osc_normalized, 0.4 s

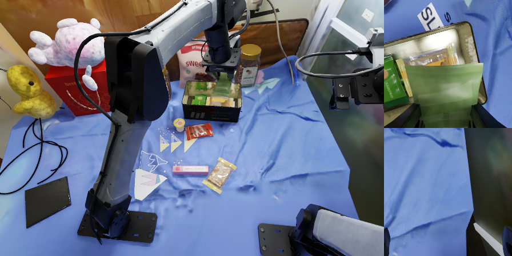R 236 -310 237, 38 -13 -92, -6 -99 11, 97. L 423 -37 156, 19 -21 -96, -29 -95 15, 39. Camera -76 -2 542, 60 10 -79, 10 -99 -5

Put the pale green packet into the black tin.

[0.000, 0.000, 0.000, 0.000, 0.000, 0.000, -1.00, 0.045, -0.017, -0.315, 0.004, 0.159, 0.182, 1.00]
